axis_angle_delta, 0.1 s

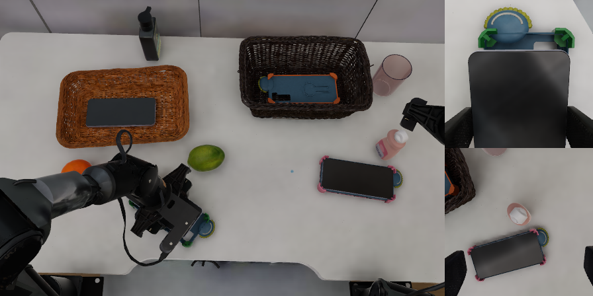R 297 -384 233, 31 -6 -95, -39 -92 -7, 99. L 181 101 51, -4 -19 -98, -82 56 -7, 75. Camera 3 1 907, 35 0 -94, 2 -100 1

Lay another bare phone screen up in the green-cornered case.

right position: 0.0 0.0 0.0; rotation: 0.49 -0.62 0.62 0.1; gripper: 10.0
left position: -0.4 -0.5 -0.5; rotation: 0.06 -0.59 -0.80 0.2; gripper: 3.4
